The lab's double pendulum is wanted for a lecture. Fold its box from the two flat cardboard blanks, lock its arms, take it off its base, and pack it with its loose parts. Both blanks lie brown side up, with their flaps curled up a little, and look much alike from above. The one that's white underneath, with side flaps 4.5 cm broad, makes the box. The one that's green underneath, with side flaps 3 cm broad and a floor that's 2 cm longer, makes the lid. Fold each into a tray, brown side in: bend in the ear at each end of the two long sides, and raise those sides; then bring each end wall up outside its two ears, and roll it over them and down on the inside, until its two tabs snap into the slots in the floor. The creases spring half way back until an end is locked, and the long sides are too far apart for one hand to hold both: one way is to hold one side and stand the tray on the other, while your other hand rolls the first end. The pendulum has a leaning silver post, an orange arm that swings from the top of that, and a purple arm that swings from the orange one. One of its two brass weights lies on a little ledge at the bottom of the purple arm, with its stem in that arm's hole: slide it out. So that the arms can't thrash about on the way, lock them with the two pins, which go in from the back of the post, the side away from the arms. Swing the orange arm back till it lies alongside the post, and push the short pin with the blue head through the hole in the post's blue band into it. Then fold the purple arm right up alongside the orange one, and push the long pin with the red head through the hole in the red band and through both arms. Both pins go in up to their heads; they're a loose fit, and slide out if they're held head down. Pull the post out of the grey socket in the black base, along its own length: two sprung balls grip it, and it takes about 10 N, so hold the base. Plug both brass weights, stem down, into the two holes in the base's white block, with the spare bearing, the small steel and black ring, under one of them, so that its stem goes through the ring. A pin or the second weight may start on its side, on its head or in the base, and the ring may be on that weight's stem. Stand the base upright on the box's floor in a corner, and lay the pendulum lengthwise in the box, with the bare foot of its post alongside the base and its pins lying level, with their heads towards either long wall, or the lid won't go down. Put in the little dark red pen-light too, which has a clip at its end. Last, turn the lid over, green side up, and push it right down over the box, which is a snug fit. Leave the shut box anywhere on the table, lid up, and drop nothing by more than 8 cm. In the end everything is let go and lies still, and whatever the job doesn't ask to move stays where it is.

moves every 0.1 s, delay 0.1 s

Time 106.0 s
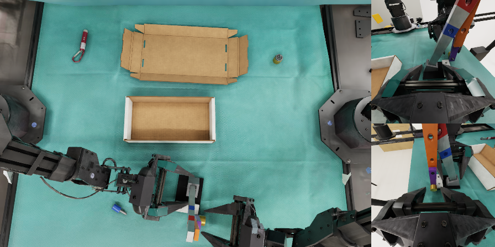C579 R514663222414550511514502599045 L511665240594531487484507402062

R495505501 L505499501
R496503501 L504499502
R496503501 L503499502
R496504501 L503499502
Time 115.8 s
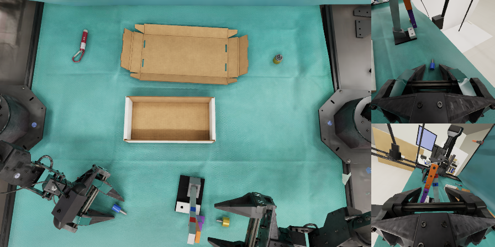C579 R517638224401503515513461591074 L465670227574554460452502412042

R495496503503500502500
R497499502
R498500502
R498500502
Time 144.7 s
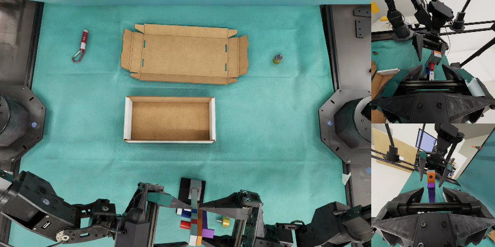C579 R509634226401501515513459590059 L508633225590542490488502401062

hold
R514501499 L492500501
R529501497500501499500 L485499503
R531503504493512492500 L480495504
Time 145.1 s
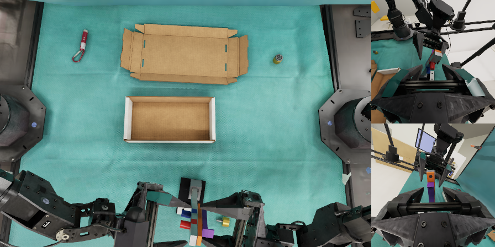C579 R511634226401501516514459590059 L507634225590543491488503401062

R525504513486522486500 L476493502
R515504520478529482500 L481500502500500500500
R510503519474531480500 L488505505502499500500
R508504515471529479500 L497518516505498496500
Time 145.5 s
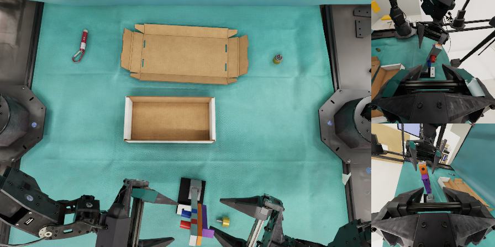C579 R520636231413526542535472589059 L501634227590543492489504401062

R507504514469528479500 L502530526507497492500
R505503516467527479500 L505540532507499491500
R505502515467526479500 L507543537506501491500
R504502514465524479500 L506540530501505491500
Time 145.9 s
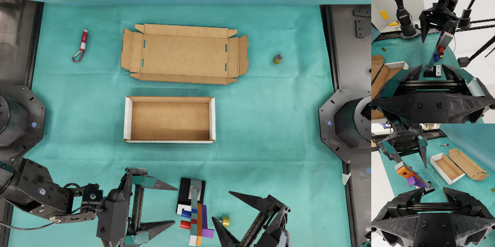C579 R523640237442564551559490580059 L502645236594534495492508401062

R503502512465523480500 L503538520498508492500
R501501512464523481500 L500540509499508498500
R499500511463523482500 L498544505502505504500
R495499508462522484500 L497531502503503504500
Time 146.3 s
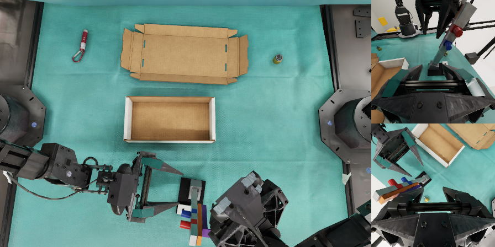C579 R526643241476592531579500561059 L503658241595529488485506401062

R492497507462522486500 L498515502
R488497505461522488500 L500504504
R485496503460522489500 L499503504
R482494501460523491500 L500502504
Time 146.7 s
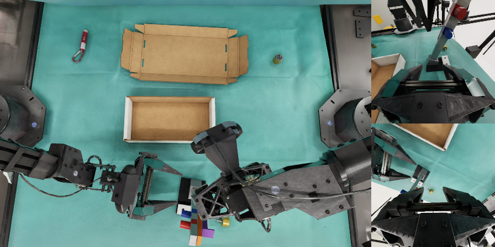C579 R525645243498599490593506536059 L503661241594531486483508402062

R481495499460523491500 L499502503
R481498497460523492500 L499502502
R482500497460524492500 L499502501
R478501498462523493500
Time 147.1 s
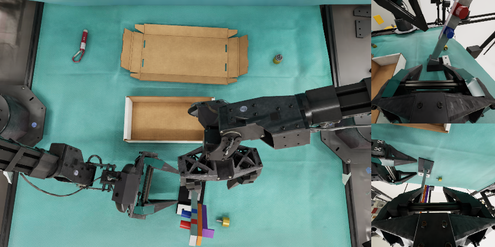C579 R520643242499584445600505506059 L503661241594531487484508402062

R473501499465523494500
R480502500478516496500
R490502501490509498500
R497502500496503499500
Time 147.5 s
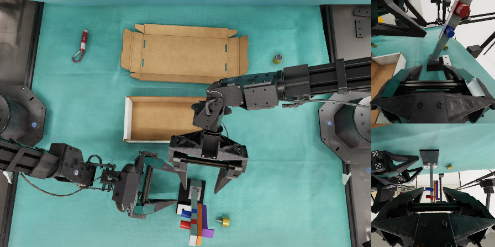C579 R514643240490565425599499487059 L503662242594531487484508402062

R498503501
R498504501
R498503501
R498502502
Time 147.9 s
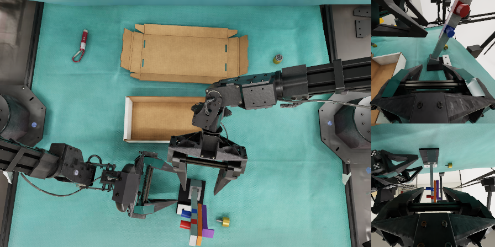C579 R513643240490564424599499486059 L503662242594531487484508402062

R500501502
R499501502
hold
hold
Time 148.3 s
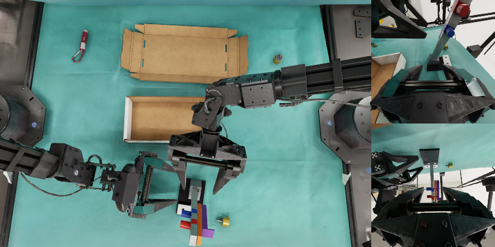C579 R513644240490564424599498485059 L503662242594531487484508402062

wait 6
R501506491 L510503498500499501500
R500511482 L519506495
R501514476499500499500 L525506493499499500500
R503513473 L523504494
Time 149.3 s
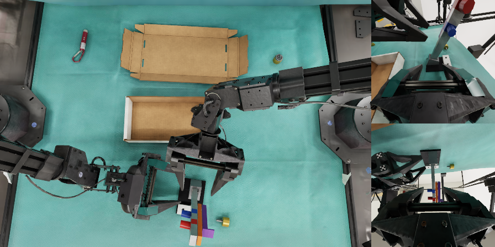C579 R512647237489564424599498484059 L507664240594533488485506401062

R503511478 L520503496
R502509482 L515500497
R503509485500500499500 L512499499
R503507487 L510498499
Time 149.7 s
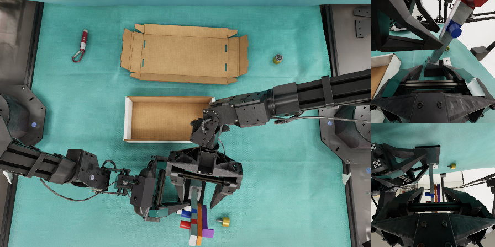C579 R512649232489563424599498484059 L511666239594533488486506401062

R504507488 L509497498
R503505489 L508497499
R503505489 L507497499
R503506489 L506497500
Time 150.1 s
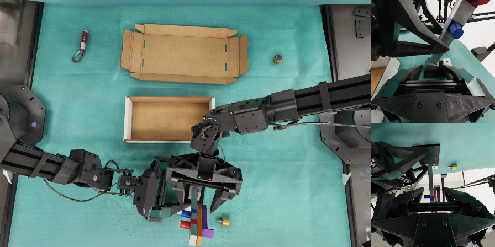C579 R512651229488564424599497483059 L512666239594533488485506401062

R503505490 L506496500
R502503493 L505497500
R503501495 L505497500
R503500495 L503498500
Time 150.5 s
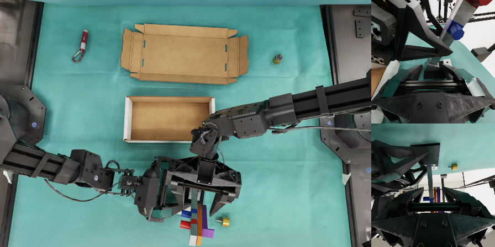C579 R512653228489564424599497483059 L513666239594532488485506401062

R503501495 L502498499
R503500496 L501498499
R502500496
R502500498
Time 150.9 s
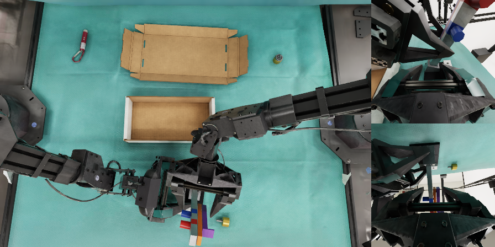C579 R513653227489564424599497484059 L513665239594532488485506401062

R501500499
hold
hold
hold
R500499500500500499460 L501500500500499500460
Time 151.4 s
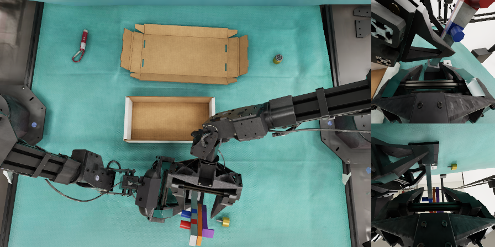C579 R513653227490564424599497484059 L513665239594532488485506401062

R500500500500500499460 L500500500500499500460
R500500500500500500460 L500500499500500500460
R500500500500500500468 L499501499499500501460
R500500500500500500468 L500500499499500501460
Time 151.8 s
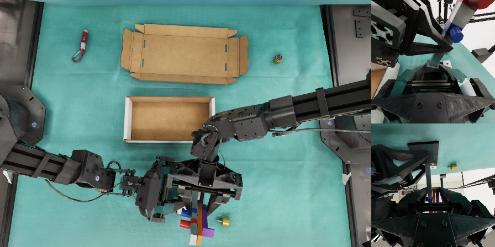C579 R513653227490564424599497484033 L513665239594532488486507401041

R499500500500500500468 L499501500500500501460
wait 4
L500503500
L500505500
L499508500
L499511500
L499510500
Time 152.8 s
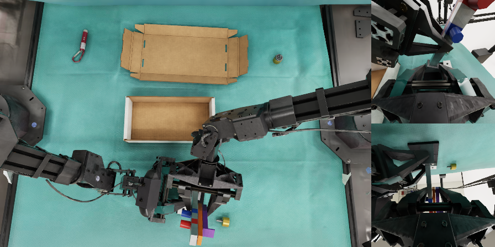C579 R514653227491563423599497485033 L514665239594531488486507401041

L499510501
L498510501
R498499501 L498510502
R498500501 L497510501
R498499501 L497511501
R498499501 L498509501
R498499501 L498510502
R498499501 L497510501
R498499501 L497511501
R498500501 L497510501
L498510501
R498496500 L498510502
R498492498 L498509501
R498488496 L498510501
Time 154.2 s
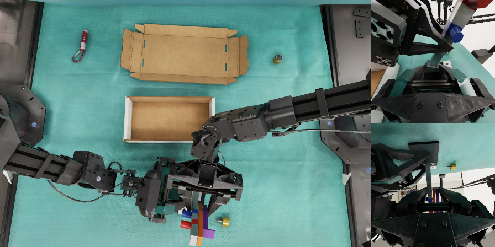C579 R514653227491564424599496485033 L514665239595530488486507401041

R497485496 L498510502
R497482494 L497511502
R496478493 L497510502
R496472491498500503490 L497510503
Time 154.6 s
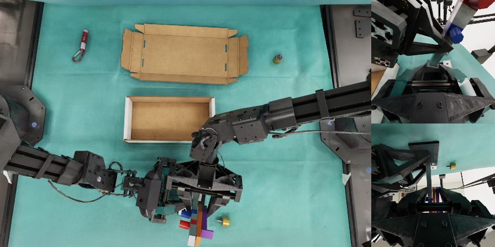C579 R514653226492566425599494484033 L514665238595530488485507401041

R496465488497500503490 L496510502
R496460485497499504490 L497510503
R496455483497499505490 L496511503
R497459485496499506490 L496510504
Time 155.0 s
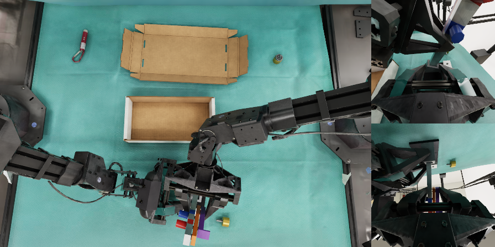C579 R512650225493567426598491483033 L514665238595529487484507401041

R498463487496498506490 L496510505
R499466490496498506490 L497510507500498502490
R499467490496499506490 L497510506500498502490
R499470490496499506490 L496511506500499503490
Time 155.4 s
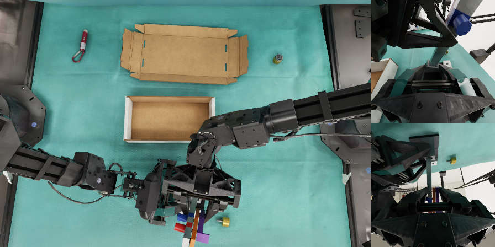C579 R512649225493567426598492483032 L514665237595529487484507401041

R499469490496499506490 L497510507500498503490
R499474491497499505490 L497510507500498503490
R500492497 L497510507500498503490
R500508504 L497509507500498503490
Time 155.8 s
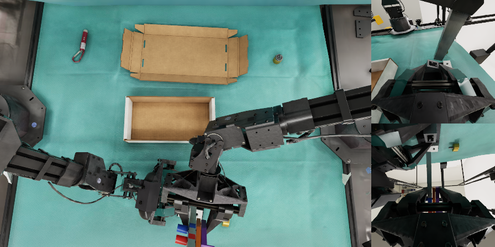C579 R512638220490563423599498485032 L514665237595529487484507401041

R500510506 L497510507500498503490
R500509505 L497510507500498503490
R500509504 L497510507500498503490
R500509503 L497510507500498503490
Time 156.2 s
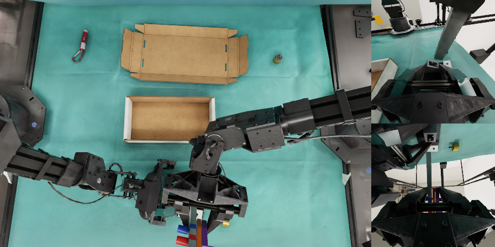C579 R512638221490563423599498485032 L514665237595529487484507401041

R500507503 L497510506500499503490
R500505502 L497510506500499503490
R501503501 L496510507500498503490
R501502500 L496511507500498503490
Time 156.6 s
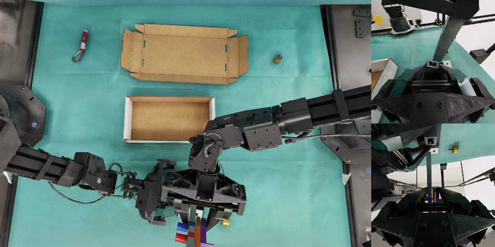C579 R512640222490564424599497485032 L514665237595529487484507401041

L497510507500498503490
L497510507500498503490
L497510507500498503490
L497510506500498503490
L497510507500498503490
L496505507500498503522
L497499507500498503522
L497498507500499502519
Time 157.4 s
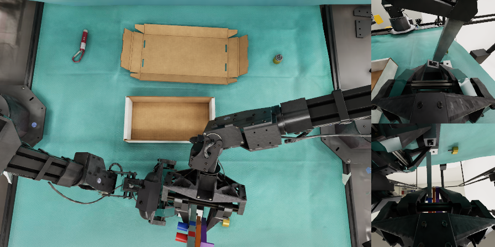C579 R512640222490564424599497484032 L514666238594531488486506401059

L497497504
L482492504
L468487507
R498499508510495505490 L458474507
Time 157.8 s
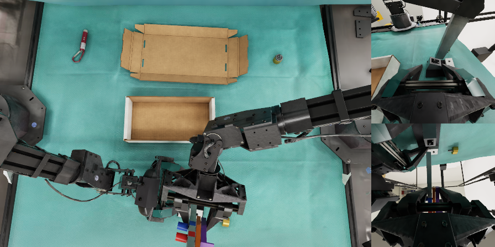C579 R512640222490564424599497484032 L510665240594533489486506401062

R496497516520490509490 L453464505
R492498522526485513490 L453466517498498502500
R492499523528481514490 L454474531498496506500
R491503524528479514490 L458487547494493512500
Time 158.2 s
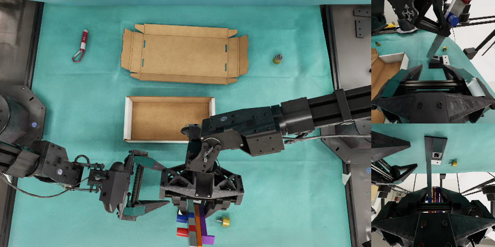C579 R510642229492579439600507497032 L496655243594533489487504401062

R491508525528478512490 L461497555490491516500
R490510528527476512490 L463503561488488517500
R490509529525475513490 L463505560487487517500
R488507530522473514490 L463506559487485517500
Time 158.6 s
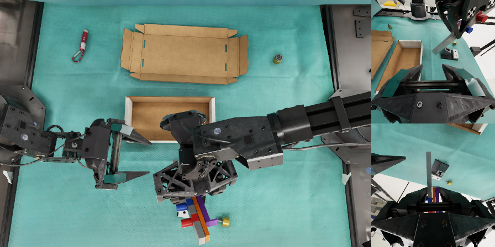C579 R507646241494594468594517531032 L482652264587549495501487401062

R487506532521472513490 L462507559488483517500
R486505532519472514490 L464507559489480516500
R485504533518472514490 L466508559490479516500
R485505536515470515490 L467508560490476516500
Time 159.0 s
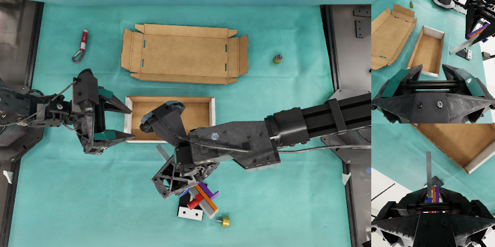C579 R503649251488598485573519565032 L471652284577564505528474407062

R487506539513470514490 L468508560490475517500
R486504541510470515490 L469506559490473517500
R486500542508470516490 L471503559491472517500
R485499544506469515490 L469503558493473518500
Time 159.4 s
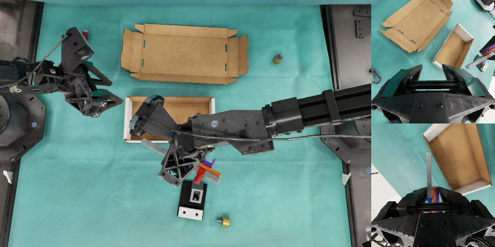C579 R499655263479597490539518591032 L459654305559579518561471427062

R484501546505470513490 L467502558492473519500
R483501549503475510490 L465504557491472520500
R484504550501479506490 L463505556490471522500
R489504533500488502490 L462508552490471522500
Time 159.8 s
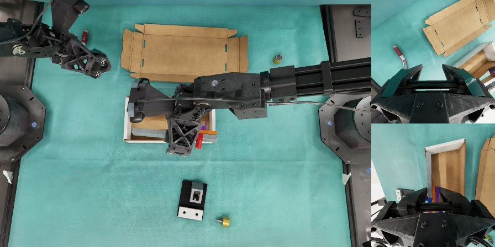C579 R495658278474595484503517598032 L447654325532592525588482456062

R491498516500496502490 L461512550490472523500
R493494502501499503490 L464516543491477517500
R495494497501498503490 L465520537492481512500
R494493497501498503490 L478515523495488507500
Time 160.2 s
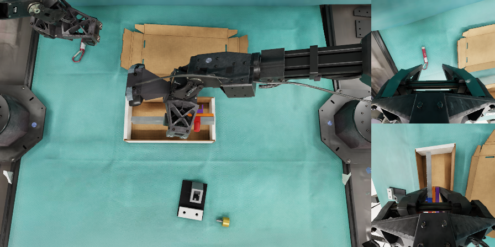C579 R494659283474595483502518598032 L434659340505598519599498485062

R495494497501498502490 L490508510498494503500
R495494498 L499504502
R497496499 L500503501
R499498500 L500503501
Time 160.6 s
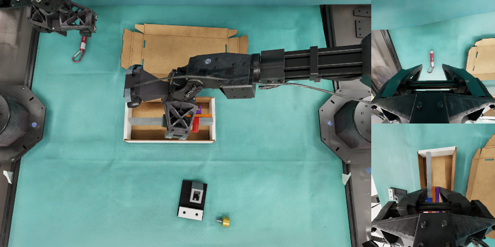C579 R493658282473595483500518598032 L431660343502598518600499490062

L500503501
L500502501
hold
hold
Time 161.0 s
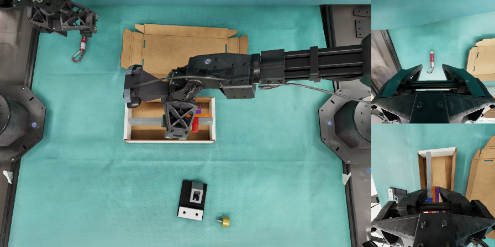C579 R493657282473595483500517598032 L431661343502598518600500490062

hold
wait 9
R498507496503499500490 L500511500499500501482
R497515491506498499490 L499522500499500501482
R499523491506498498490 L499526501500500500490
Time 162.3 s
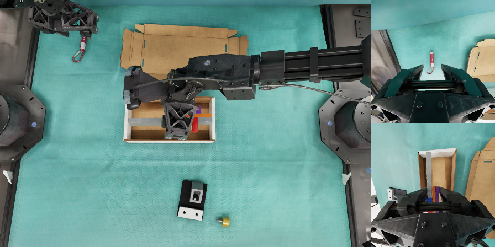C579 R492658281473595486498514599032 L432663344501598518600500491046

R500526495504499498490 L497526499
R501520501 L496518498
R504519504 L495514497
R507520503 L495511497
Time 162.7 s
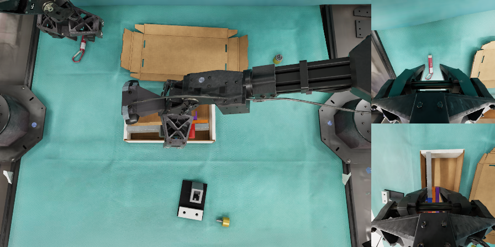C579 R491663279472595489496511599032 L432669344502598519600499490045

R508521503500502497490 L495510497
R508520503500502497490 L495507496
R509519503 L494504496
R509518502 L494504496
